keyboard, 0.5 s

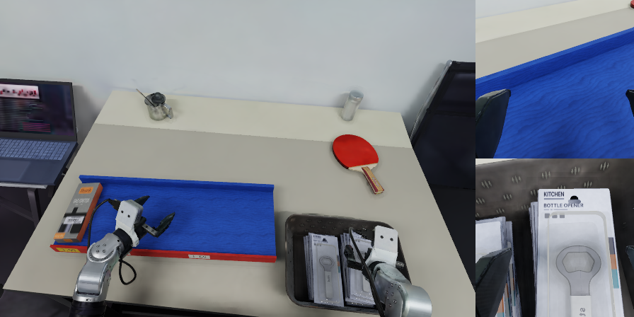R 330 676 256, 18 74 65, 97 -1 -26, 79. L -185 647 358, 52 24 82, 84 4 -54, 80. Camera 774, 2 78 63, 100 -3 0

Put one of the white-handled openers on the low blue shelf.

R> d4 f20 s1
